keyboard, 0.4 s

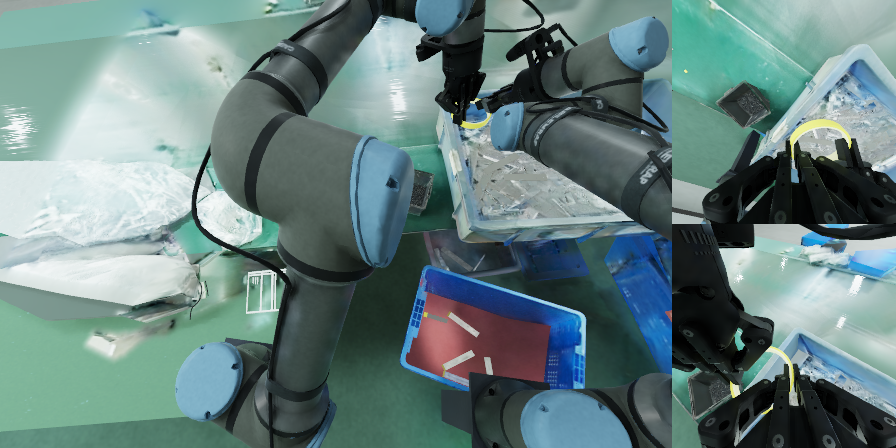R 314 566 599, -39 77 51, 80 1 60, 9. L 248 559 549, 18 95 -25, 80 0 60, 7. Camera 775, -6 89 45, 100 7 0

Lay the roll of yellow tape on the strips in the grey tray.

R> a1 x9 L> a13 r31 w9 z19
